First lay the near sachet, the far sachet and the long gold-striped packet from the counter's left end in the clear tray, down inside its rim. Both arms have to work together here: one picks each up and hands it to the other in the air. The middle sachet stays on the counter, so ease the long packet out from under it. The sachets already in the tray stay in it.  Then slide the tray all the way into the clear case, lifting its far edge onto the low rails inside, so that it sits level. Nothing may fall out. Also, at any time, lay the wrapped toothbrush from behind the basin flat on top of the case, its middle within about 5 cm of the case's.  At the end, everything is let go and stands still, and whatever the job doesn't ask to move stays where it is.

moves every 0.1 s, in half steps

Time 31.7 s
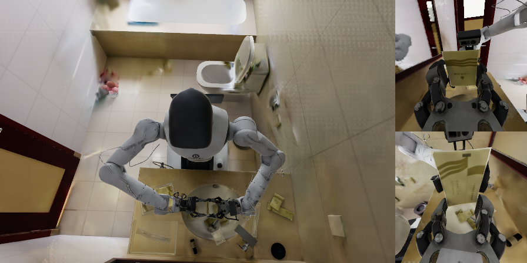C567 R516792257599515496496503400068e390751300 L511778256407464493491503600069e610774325

L500500500500500502520
L500500500500500502516
hold
hold
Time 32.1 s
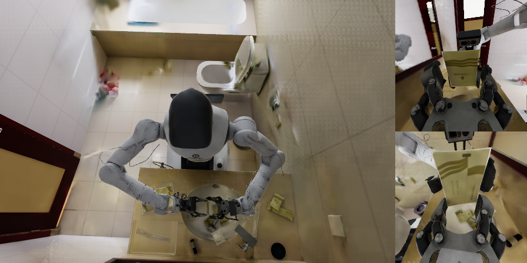C567 R516792257599514496496503400068e390750300 L511778256407464493491503600086e610774324

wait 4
R488500501 L508504500e513480487
R480498503 L518508501e519472485
R454502505500498506490 L542518499498500492500
R431508510497496514490 L560522500497500488500
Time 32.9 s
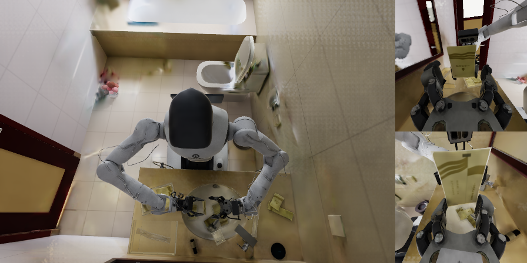C567 R510792258598517497497503400068e386749304 L517780256406466494492504600086e614768323

R403528510496494530490 L588530495494498474500
R391540516495492542490 L605536492490498461500
R381546513493492548490e457470556 L621538487489496449494e557404511
R379548515491490550490e463478554 L625538485487496445494e551400513
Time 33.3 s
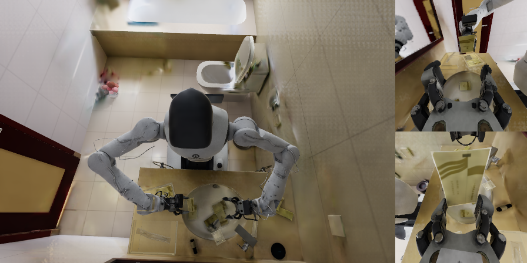C567 R486802262589546503503499400068e378742313 L539788255400494494493512599083e623755326

R377548513491490550490 L627540488485496441493
R379548515493490552490 L625538489487496443500
R379550515493490552490 L627538488487496443500
R379550517493488552490 L629536486485496443500
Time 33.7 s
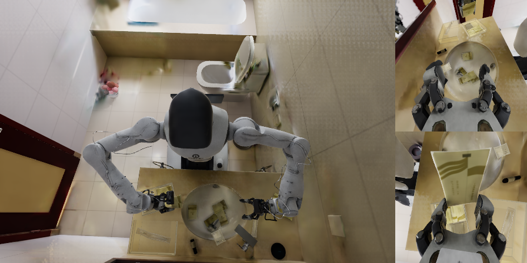C567 R463811264569572506511497401068e373738321 L562796254405529492498521598079e629741330

R377550517493488552490 L629534486485496443495
R379550517493488552490 L627534486487496443495
R379550519495490550490 L627536488487496445494
R379550519495490550490 L627534488485498445500
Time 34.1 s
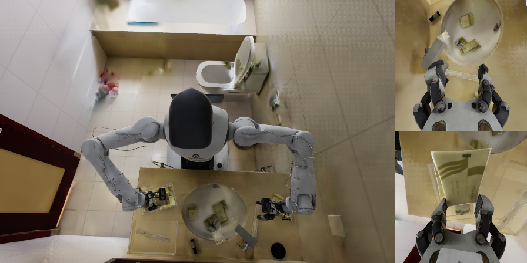C567 R433823268532594506521499402068e371735326 L591805252428567485509530595073e631732334

R385550519495490550490 L625540487487500443500
R393546520495488546490 L621544487487500441500
R423534515498490532490 L617550489489502441500
R447522511499496522490 L615556493491506441500
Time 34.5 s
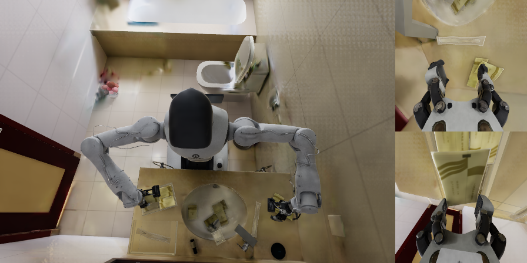C567 R415830270506600504527503404068e370735328 L614812250458588480521531593072e631729336

R476510505499498512490 L609562494493508442500
R494504504 L607566494496508440500
L598564496495508444500
L592560496495506448500
